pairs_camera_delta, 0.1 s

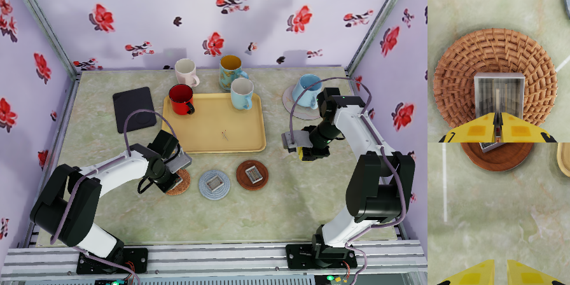R 275 38 947, -27 51 82, -11 -86 50, 9. L -144 127 999, 16 36 92, 69 62 -37, 3. Camera 955, 0 -51 -86

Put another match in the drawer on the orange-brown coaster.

R: position x=+0 y=+0 z=+0 rotation rx=+0.1 ry=+0.0 rz=+0.0 grip=-1 | L: position x=+3 y=-8 z=-8 rotation rx=+1.5 ry=+0.8 rz=-0.5 grip=+12
